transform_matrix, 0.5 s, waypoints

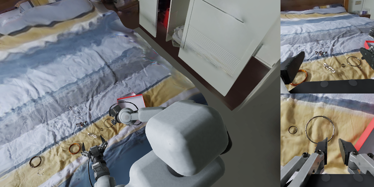R 532 14 51, 46 11 -88, 23 -97 0, 24. L 424 203 214, 95 -15 -27, -15 -99 1, 100. Camera -45 176 1228, 47 -32 -82, -56 -83 0
right matrix: 0.860 0.229 0.456 0.532 0.200 -0.973 0.112 0.014 0.469 -0.005 -0.883 0.051; gripper: 0.024
left matrix: 0.265 -0.154 0.952 0.424 -0.034 -0.988 -0.150 0.203 0.964 0.007 -0.267 0.214; gripper: 0.100

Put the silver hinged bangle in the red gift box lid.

right matrix: 0.859 0.229 0.458 0.555 0.200 -0.973 0.111 0.016 0.471 -0.004 -0.882 0.039
